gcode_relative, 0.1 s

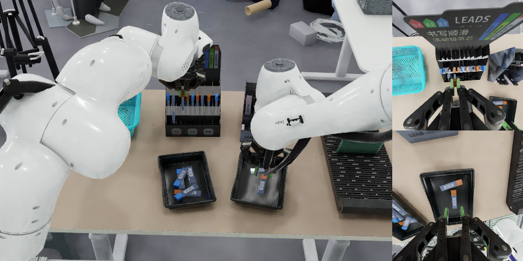R 416 -109 69, 0 0 -100, -24 -97 0, 30. L 645 122 160, 35 1 -94, 2 -100 0, 6. Camera -405 53 968, 74 2 -68, 3 -100 0

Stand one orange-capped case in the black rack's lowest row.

T1 G91 G1 X-0.4 Y-0.3 Z-10.2 A0.0 B0.0 C0.0 S29.9
T2 G91 G1 X0.2 Y-0.8 Z-6.7 A0.0 B0.0 C0.0 S0.1
